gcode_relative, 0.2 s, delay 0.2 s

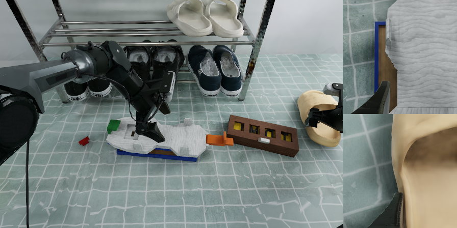R 414 -427 40, 46 -13 -88, -28 -96 -1, 84. L 374 56 101, -8 -50 -86, -99 15 0, 94. Camera 2 35 527, 69 0 -72, -1 -100 0

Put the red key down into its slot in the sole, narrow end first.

T1 G91 G1 X-13.0 Y5.1 Z8.8 A0.0 B0.4 C5.2 S59.6
T2 G91 G1 X6.0 Y25.6 Z-0.1 A1.1 B0.5 C5.1 S93.6
